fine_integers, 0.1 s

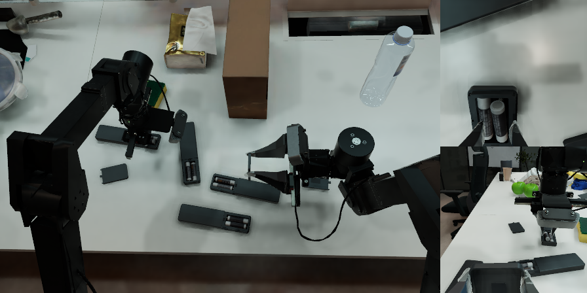R 313 -10 124, 1 100 -1, 100 -1 -3, 37. L 417 235 31, -1 0 -100, -99 16 1, 17. Camera -1 4 864, 43 7 -90, 3 -100 -6
31285,-983,12426,-12369,-11920,-11901,3704,41731,23480,3149,20288,-23963,-105,1733

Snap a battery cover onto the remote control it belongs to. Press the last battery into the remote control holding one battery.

31280,-985,12410,-12373,-11918,-11897,2624,41701,23574,2867,20246,-23921,-220,2445
